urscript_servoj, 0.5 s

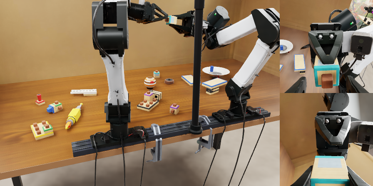R joints 13 66 35 73 -71 -35, 204 -37 383, 3 98 21, 27 -21 94, 31. L joints -19 73 80 -43 69 18, 211 6 400, -5 -98 -20, -97 0 25, 46. Camera -722 420 517, 87 -30 -40, -33 -95 -1
servoj([0.2243, 1.1495, 0.6095, 1.2673, -1.2348, -0.6123]) # right
rq_move(172) # right
servoj([-0.3271, 1.2659, 1.3961, -0.7429, 1.2055, 0.3192]) # left
rq_move(134) # left

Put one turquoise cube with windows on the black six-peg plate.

rq_move(255) # right
servoj([-0.3553, 1.2461, 1.3464, -0.6959, 1.1584, 0.2573]) # left
